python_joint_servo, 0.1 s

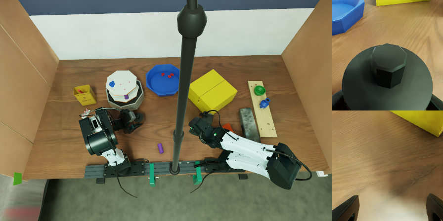R joints 50 53 21 -26 26 63, 200 -137 72, 62 9 -78, -26 -92 -31, 63. L joints 21 90 27 -18 67 84, 251 190 70, 42 -81 -42, -90 -43 -7, 58. Camera -189 46 992, 47 -1 -88, -4 -100 0
right.servo_j([0.874, 0.930, 0.360, -0.451, 0.455, 1.104])
right.gripper.move(0.063)
left.servo_j([0.372, 1.563, 0.475, -0.314, 1.162, 1.470])
left.gripper.move(0.058)

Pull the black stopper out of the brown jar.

right.servo_j([0.845, 0.894, 0.302, -0.369, 0.397, 0.955])
left.servo_j([0.241, 1.573, 0.432, -0.166, 1.161, 1.292])
left.gripper.move(0.040)
